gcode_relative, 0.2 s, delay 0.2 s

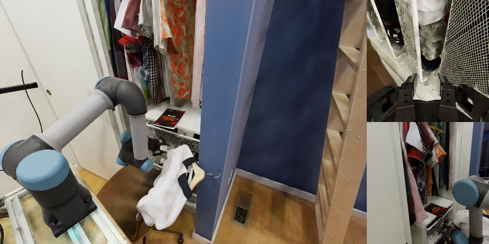R 578 134 -163, 72 -39 -57, 67 20 71, 33. Camera 24 -549 636, 60 57 -56, 68 -73 -1

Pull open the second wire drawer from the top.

G91 G1 X4.4 Y1.4 Z-8.0 A-0.2 B0.1 C0.0 S32.1
